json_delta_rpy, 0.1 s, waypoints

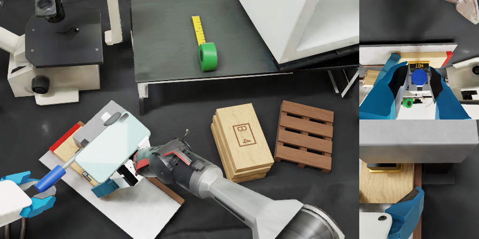R 386 56 42, 40 38 -84, 69 -73 0, 97. L 345 197 109, 46 -47 -75, 73 68 2, 25. Camera 3 5 918, 50 -12 -85, -15 -99 6

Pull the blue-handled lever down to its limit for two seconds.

{"right": {"rotation": {"roll": 0.3, "pitch": -0.4, "yaw": -0.3}, "grip": 0.59}, "left": {"position": {"x": -5.0, "y": 7.4, "z": 13.3}, "rotation": {"roll": 2.9, "pitch": 3.4, "yaw": 0.2}, "grip": 0.07}}
